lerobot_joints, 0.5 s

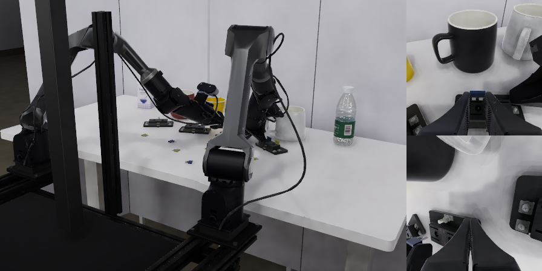R joints 14 114 -67 58 23 -10, 429 -109 19, 39 47 -79, -31 -74 -59, 0. L joints -50 123 -69 -59 -33 38, 422 -39 49, 84 -29 -47, -33 -95 0, 16. Camera -826 -796 500, 79 53 -32, 56 -83 0
{"right_j1.pos": 14.0, "right_j2.pos": 114.1, "right_j3.pos": -66.6, "right_j4.pos": 58.1, "right_j5.pos": 23.1, "right_j6.pos": -10.1, "right_grip.pos": 0, "left_j1.pos": -50.3, "left_j2.pos": 122.6, "left_j3.pos": -69.1, "left_j4.pos": -58.8, "left_j5.pos": -32.7, "left_j6.pos": 38.0, "left_grip.pos": 16}

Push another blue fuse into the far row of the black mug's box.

{"right_j1.pos": 14.0, "right_j2.pos": 114.2, "right_j3.pos": -66.9, "right_j4.pos": 56.8, "right_j5.pos": 23.4, "right_j6.pos": -8.7, "right_grip.pos": 0, "left_j1.pos": -49.7, "left_j2.pos": 124.6, "left_j3.pos": -68.8, "left_j4.pos": -54.4, "left_j5.pos": -34.2, "left_j6.pos": 33.7, "left_grip.pos": 0}
